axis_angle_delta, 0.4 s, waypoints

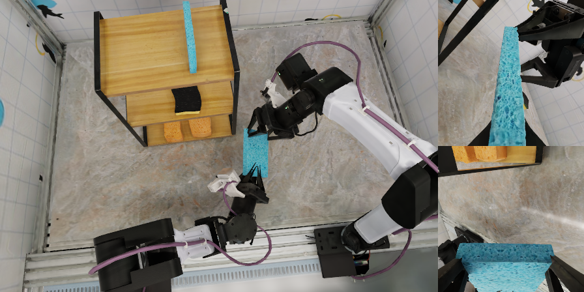R 283 -61 169, -13 60 -79, 0 -80 -60, 67. L 204 -45 151, 91 -41 -7, -20 -59 78, 8. Camera 28 58 873, 32 -2 -95, -9 -100 -1

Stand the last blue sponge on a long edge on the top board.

right position: 0.0 -0.2 0.3; rotation: -1.00 -0.08 -0.02 0.5; gripper: 9.6
left position: 0.4 -0.1 -0.2; rotation: 0.63 -0.04 -0.77 1.2; gripper: 0.3
